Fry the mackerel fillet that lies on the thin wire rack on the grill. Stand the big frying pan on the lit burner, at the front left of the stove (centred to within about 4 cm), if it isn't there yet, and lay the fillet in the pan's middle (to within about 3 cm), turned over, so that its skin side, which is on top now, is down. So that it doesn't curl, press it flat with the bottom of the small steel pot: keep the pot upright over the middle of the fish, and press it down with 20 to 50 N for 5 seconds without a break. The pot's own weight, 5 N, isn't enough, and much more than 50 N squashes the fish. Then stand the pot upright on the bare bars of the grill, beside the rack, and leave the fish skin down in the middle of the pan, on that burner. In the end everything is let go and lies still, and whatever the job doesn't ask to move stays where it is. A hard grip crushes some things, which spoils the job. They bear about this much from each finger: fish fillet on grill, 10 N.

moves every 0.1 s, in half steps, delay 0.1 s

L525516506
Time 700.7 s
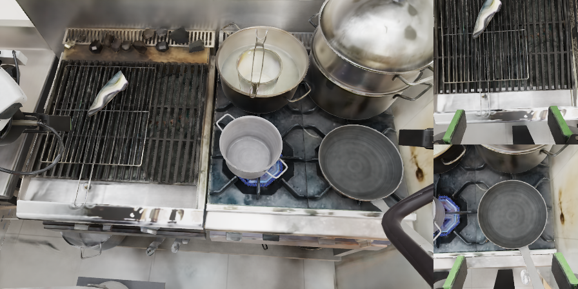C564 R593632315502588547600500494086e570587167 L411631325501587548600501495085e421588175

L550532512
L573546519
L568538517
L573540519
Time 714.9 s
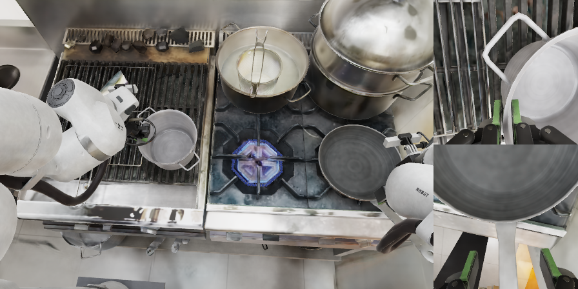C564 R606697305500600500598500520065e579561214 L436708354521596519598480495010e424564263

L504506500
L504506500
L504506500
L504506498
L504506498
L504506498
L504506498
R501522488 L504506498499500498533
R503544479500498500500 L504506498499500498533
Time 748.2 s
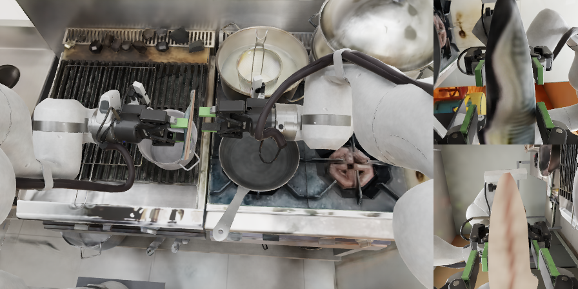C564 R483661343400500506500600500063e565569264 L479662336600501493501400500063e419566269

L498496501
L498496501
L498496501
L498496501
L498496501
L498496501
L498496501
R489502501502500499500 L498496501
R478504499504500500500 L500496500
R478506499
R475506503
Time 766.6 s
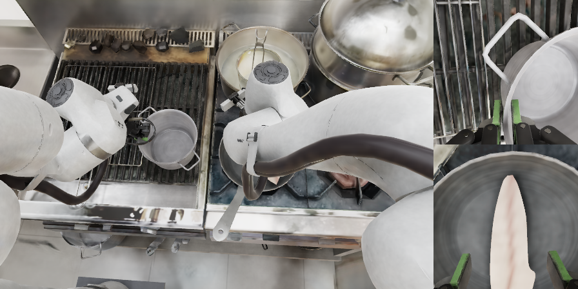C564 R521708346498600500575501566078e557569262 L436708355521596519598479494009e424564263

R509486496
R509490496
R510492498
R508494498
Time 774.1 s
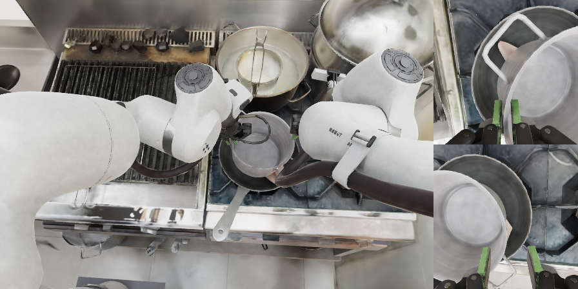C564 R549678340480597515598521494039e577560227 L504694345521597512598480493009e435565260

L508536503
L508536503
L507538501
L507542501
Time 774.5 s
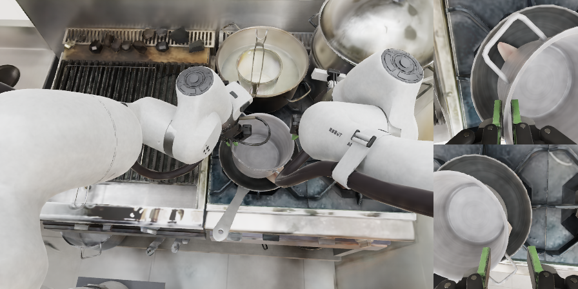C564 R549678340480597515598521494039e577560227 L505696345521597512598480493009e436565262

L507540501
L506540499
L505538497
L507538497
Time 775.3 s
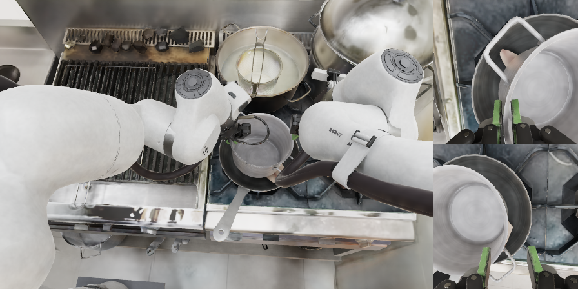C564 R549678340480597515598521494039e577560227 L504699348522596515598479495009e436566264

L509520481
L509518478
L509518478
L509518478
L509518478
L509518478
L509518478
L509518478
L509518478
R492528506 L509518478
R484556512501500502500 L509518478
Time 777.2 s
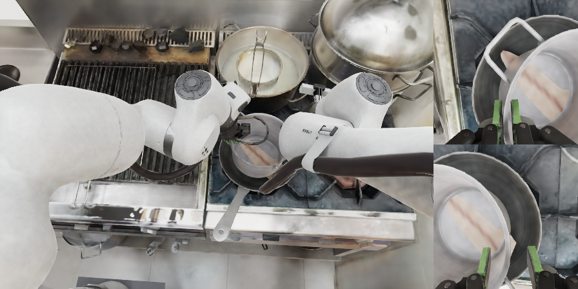C564 R545696342480597515597522494039e571561242 L504699348522596515598479495009e436566265

R491518513 L509518478494502501491
R491516513 L509518478494502501491
R490518511 L509518478494502501491
R490520511 L509518478494502501491
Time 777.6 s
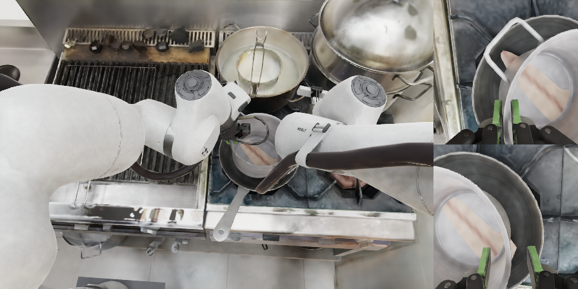C564 R545698342480597515597521494039e570562245 L504699348522596515598479495009e436566265

R490522511 L509518478494502501491
R490516511 L508518479494502501491
R490510511 L508518479494502501491
R492506511 L508518479494502501491
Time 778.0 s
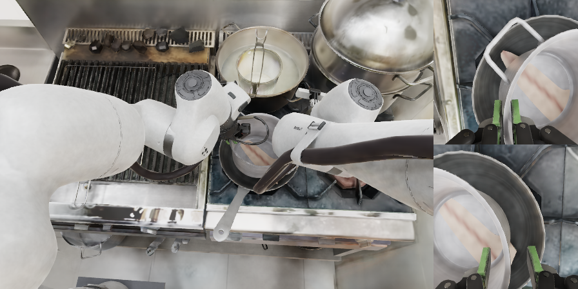C564 R544701343480597515597521494039e569562247 L504699348522596515598479495009e436566265

R492502511501498502462 L509518478494502501491
R491500509501498502462 L509518478494502501491
R493500508501498502465 L509518478494502501491
R494502505500500500474 L508518479494502501491
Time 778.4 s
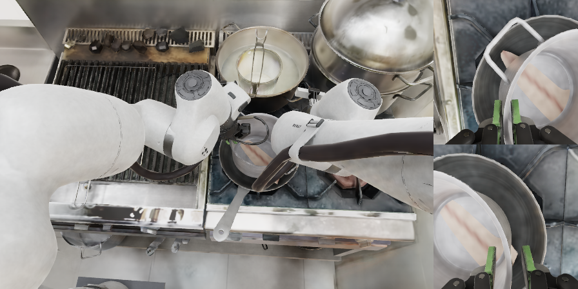C564 R544701344479597515597522494022e568563248 L504699348522596515598479495009e436566265

R496502502500500500483 L509518478494502501491
R499502498498500501490 L508518479494502501491
R499502498500500500491 L508518479494504501491
R499502498500500500491 L508518479494504501491
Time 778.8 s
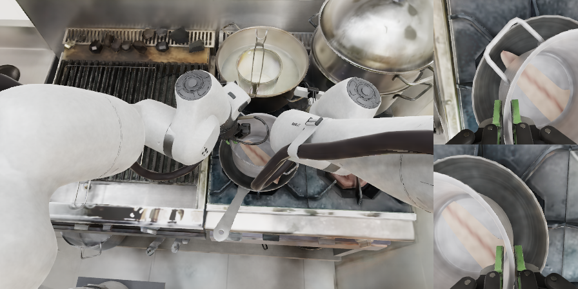C564 R543701344479596516597522494010e568563249 L504699348522596515598479495009e436566265

L508518479494504501491
L508518479494504501491
L508518479494504501491
L508518479494504501491
L508518479494504501491
L508518479494504501491
L508518479494504501491
L508518479494504501491
L508518479494504501491
L508518479494504501491
L508518479494504501491
L508518479494504501491
L508518479494504501491
L508518479494504501491
L508518479494504501491
L508518479494504501491
L508518479494504501491
L508518479494504501491
L508518479494504501491
L508518479494504501491
L508518479494504501491
R499504498 L508520479494504501491
R498508496 L507522481494504501491
R500510496 L505526482494504501491
R499514494 L503528483494504501491
R498516492 L501530484494504501491
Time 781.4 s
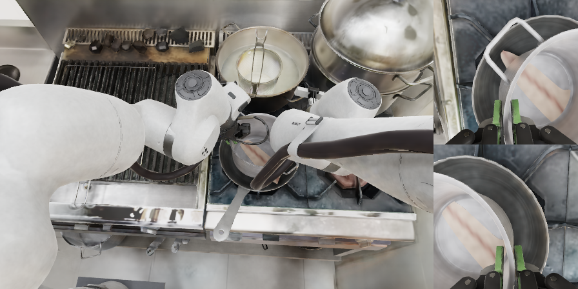C564 R543701344478596516597523494010e568563249 L504699348522596515598479495009e436566265

R500520491 L500532487494504501491
R499522489 L499532485494504501491
R499526487 L499532485494504501491
R499528485 L499532485494504501491
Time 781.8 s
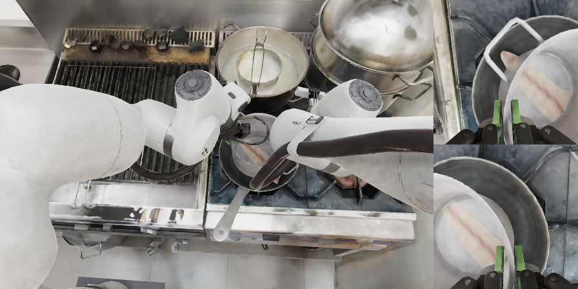C564 R543701344478596517597524494010e568563249 L504699348522596515598479495009e436566265

R499530485 L499532485494504501491
R499530485496496497491 L499532485494504501491
R499530483494496496491 L499532485494504501491
R499530483494496496491 L499532485494504501491
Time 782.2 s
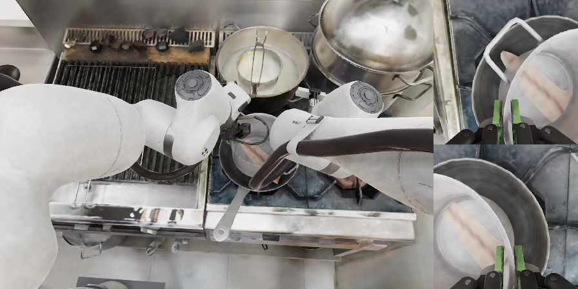C564 R543701344477596518597524494010e568563249 L504699348522596515598479495009e436566265

R499530483494496496491 L499532485494504501491
R499530483494496496491 L499532485494504501491
R499530483494496496491 L499532485494504501491
R499530483494496496491 L499532485494504501491
R499530483494496496491 L499532485494504501491
R499530483494496496491 L499532485494504501491
R499530483494496496491 L499532485494504501491
R499530483494496496491 L499532485494504501491
R499530483494496496491 L499532485494504501491
R499530483494496496491 L499532485494504501491
R499530483494496496491 L499532485494504501491
R499530483494496496491 L499532485494504501491
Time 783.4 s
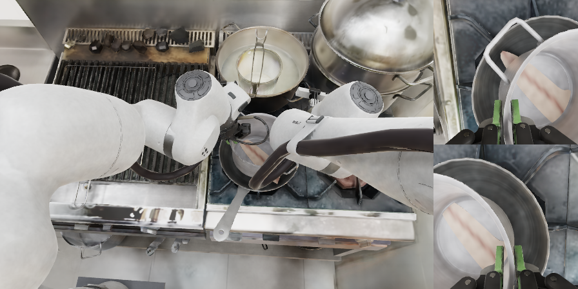C564 R543701344477596518597524494010e568563249 L504699348522596515598479495009e436566265

R499530483494496496491 L499532485494504501491
R499530483494496496491 L499532485494504501491
R499530483494496496491 L499532485494504501491
R499530483494496496491 L499532485494504501491
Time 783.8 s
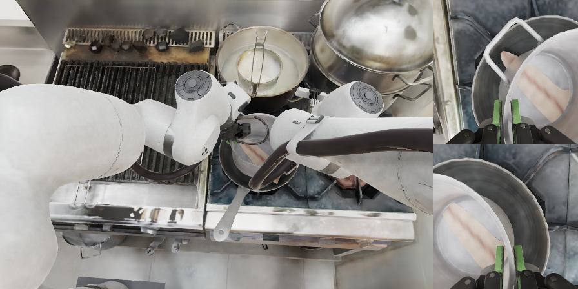C564 R543701344477596518597524494010e568563249 L504699348522596515598479495009e436566265

R499530483494496496491 L499532485494504501491
R499530483494496496491 L499532485494504501491
R499530483494496496491 L499532485494504501491
R499530483494496496491 L499532485494504501491
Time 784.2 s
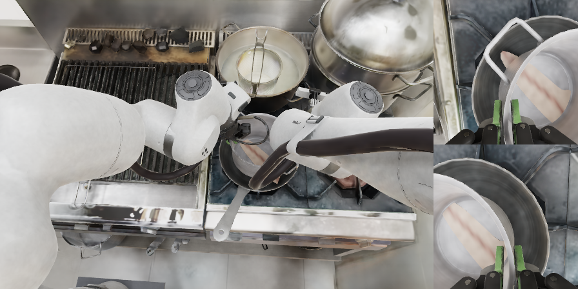C564 R543701344477596518597524494010e568563249 L504699348522596515598479495009e436566265

R499530483494496496491 L499532485494504501491
R499530483494496496491 L499532485494504501491
R499530483494496496491 L499532485494504501491
R499530483494496496491 L499532485494504501491
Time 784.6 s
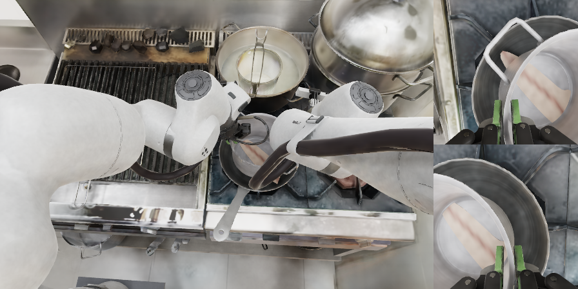C564 R543701344477596518597524494010e568563249 L504699348522596515598479495009e436566265

R499530483494496496491 L499532485494504501491
R499530483494496496491 L499532485494504501491
R499530483494496496491 L499532485494504501491
R499530483494496496491 L499532485494504501491
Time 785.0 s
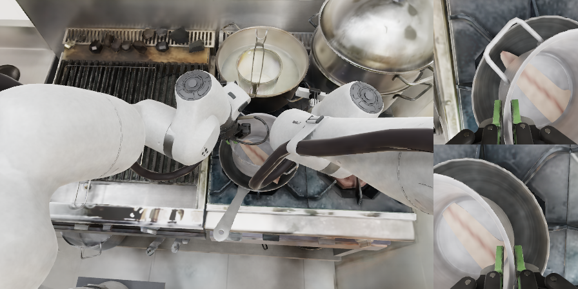C564 R543701344477596518597524494010e568563249 L504699348522596515598479495009e436566265

R499530483494496496491 L499532485494504501491
R499530483494496496491 L499532485494504501491
R499530483494496496491 L499532485494504501491
R499530483494496496491 L499532485494504501491
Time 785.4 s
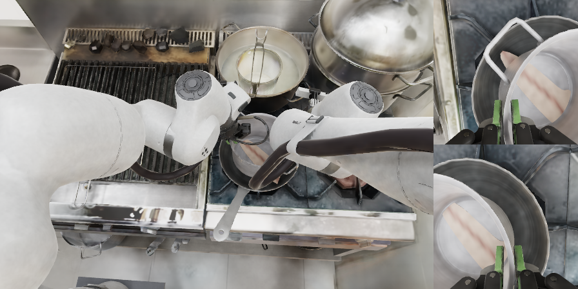C564 R543701344477596518597524494010e568563249 L504699348522596515598479495009e436566265

R499530483494496496491 L499532485494504501491
R499530483494496496491 L498532486494504501491
R499530483494496496491 L499532485494504501491
R499530483494496496491 L499532485494504501491
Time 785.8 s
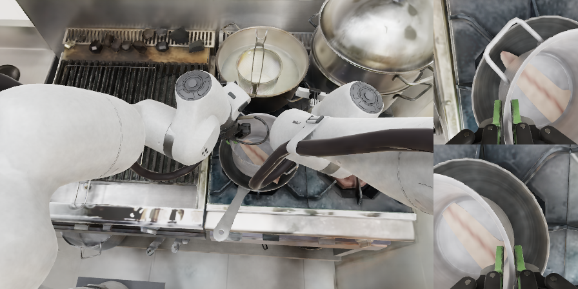C564 R543701345477596518597524494010e568563249 L504699348522596515598479495009e436566265

R499530483494496496491 L499532485494504501491
R499530483494496496491 L499532485494504501491
R499530483494496496491 L498532486494504501491
R499530483494496496491 L499532485494504501491
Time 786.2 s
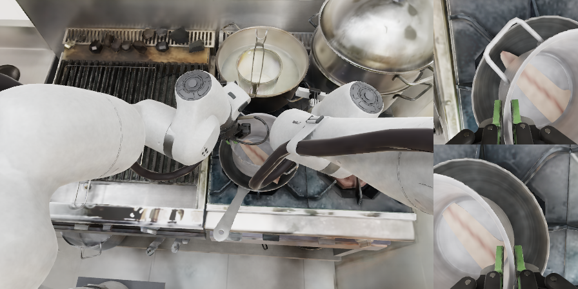C564 R543701345477596518597524494010e568563249 L504699348522596515598479495009e436566265

R499530483494496496491 L499532485494504501491
R499530483494496496491 L499532485494504501491
R499530483494496496491 L498532486494504501491
R499530483494496496491 L498532486494504501491
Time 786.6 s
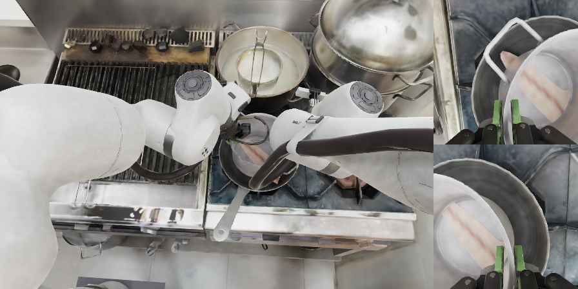C564 R543701345477596518597524494010e568563249 L504699348522596515598479495009e436566265

R499530483494496496491 L499532485494504501491
R499530483494496496491 L498532486494504501491
R499530483494496496491 L498532486494504501491
R499530483494496496491 L499532485494504501491
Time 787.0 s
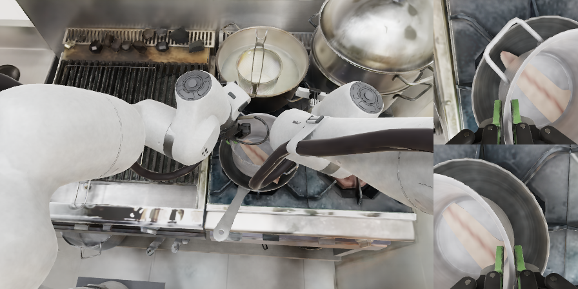C564 R543701345477596518597524494010e568563249 L504699348522596515598479495009e436566265

R499530483494496496491 L498532486494504501491
R499530483494496496491 L498532486494504501491
R499530483494496496491 L498532486494504501491
R499530483494496496491 L498532486494504501491
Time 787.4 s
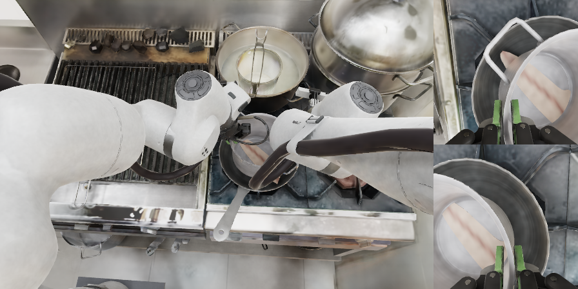C564 R543701345477596518597524494010e568563249 L504699348522596515598479495009e436566265

R499530483494496496491 L499532485494504501491
R499530483494496496491 L498532486494504501491
R499530483494496496491 L498532486494504501491
R499530483494496496491 L498532486494504501491
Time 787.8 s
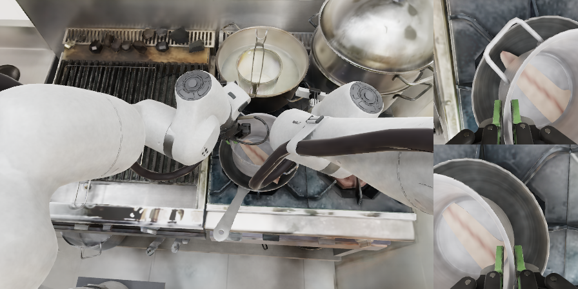C564 R543701345477596518597524494010e568563249 L504699348522596515598479495009e436566265

R499530483494496496491 L498532486494504501491
R499530483494496496491 L498532486494504501491
R499530483494496496491 L498532486494504501491
R499530483494496496491 L498532486494504501491
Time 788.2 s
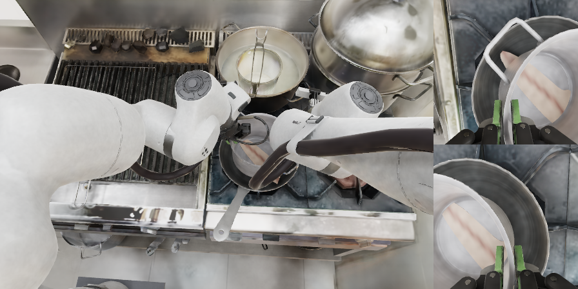C564 R543701345477596518597524494010e568563249 L504699348522596515598479495009e436566265

R499530483494496496491 L498532486494504501491
R499530483494496496491 L498532486494504501491
R499530483494496496491 L498532486494504501491
R499514489494496496491 L498516492494504501491
R498498496494496496491 L499500498494504501491
R498498496494496496529 L499500498494504501491
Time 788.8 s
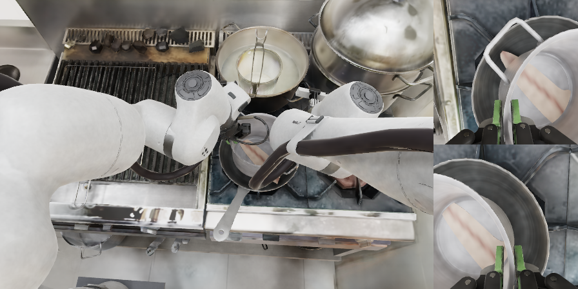C564 R543701345478596518597524494010e568563249 L504699348522596515598479495009e436566265

R498498496494496496529 L499500498494504501491
R498498496495498498528 L499500498494504501491
R504494498495502498519 L499502498494504501491
R508490503496502500511 L498502496495504503491
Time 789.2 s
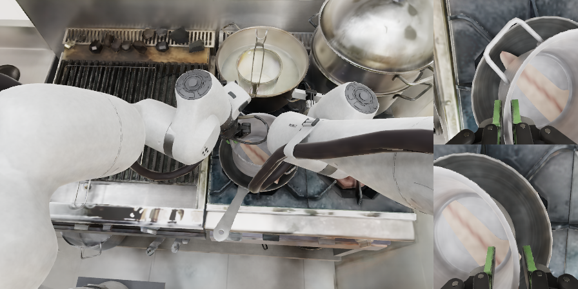C564 R542702344478596517597522496033e567563249 L505699348522596515598479495009e436567265

R508488503 L498502496494502501491
R508488503 L497504495
R509490500 L497504495
R506492499 L497504493
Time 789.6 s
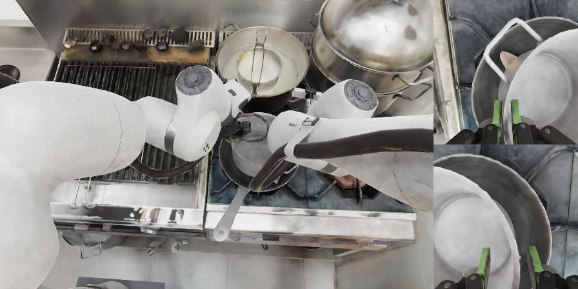C564 R543702344479596516597522496039e567563250 L505699349522597513598479495009e436567266

R503494496 L497504493
R500494496 L497504493
R497494495 L497504495
R498494496 L497504495
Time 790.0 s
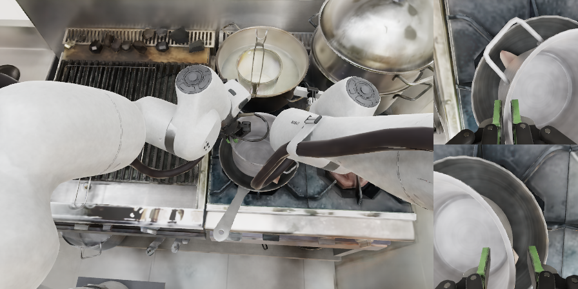C564 R543702345479597515597522495039e568563250 L505699348522597513598479495009e436567266

R500496496 L497504495
R500500496 L497502495
R506472490 L497502495
R513444485 L498502496
